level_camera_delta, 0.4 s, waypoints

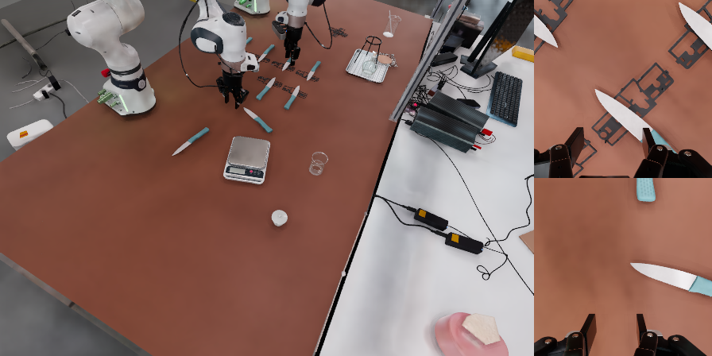R -82 787 949, -3 100 7, 85 6 -53, 47. L 179 803 1321, 0 100 -3, -31 3 95, 66. Camera 848, 6 81 59, 100 -8 0

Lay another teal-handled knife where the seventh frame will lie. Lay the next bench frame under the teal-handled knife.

R453501441495505504499 L544484577501455499501
